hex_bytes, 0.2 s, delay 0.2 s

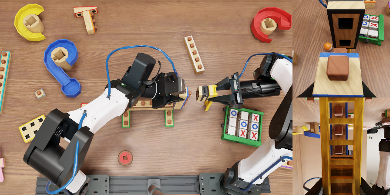R 221 748 253, -94 33 -2, 2 -1 -100, 31. L 123 764 256, 87 49 2, 2 0 -100, 31. Camera 910, 2 95 31, 100 -2 0

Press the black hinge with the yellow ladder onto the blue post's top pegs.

7EC80583F7FC8067FBFFF8148067CF801845806FFF
